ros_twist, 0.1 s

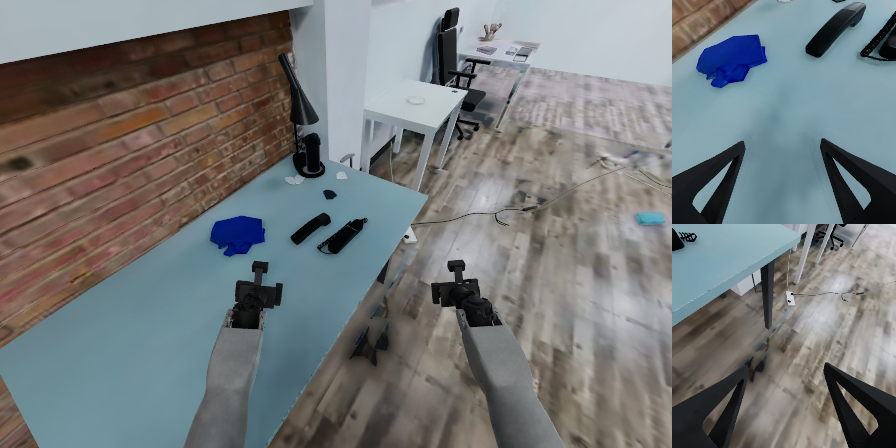R 591 -303 57, 77 -9 -63, 0 -99 15, 89. L 591 303 59, 78 9 -62, -2 -99 -16, 89. Base. Camera 157 61 802, 69 0 -72, 0 -100 -1

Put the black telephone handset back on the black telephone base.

right_twist: {linear: {x: 0.000, y: 0.000, z: 0.000}, angular: {x: 0.00, y: 0.00, z: 0.00}}
right_gripper: {position: 0.089}
left_twist: {linear: {x: 0.000, y: 0.000, z: 0.000}, angular: {x: 0.00, y: 0.00, z: 0.00}}
left_gripper: {position: 0.089}
cmd_vel: {linear: {x: 0.051, y: 0.000}, angular: {z: 0.00}}
